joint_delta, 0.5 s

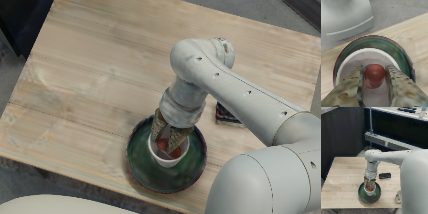R joints 4 42 39 84 1 76 -117, 458 24 133, -46 19 -87, 40 92 -1, 33. Camera 128 -57 1289, 34 9 -94, 26 -96 0

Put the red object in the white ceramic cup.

R500502499501499498499511
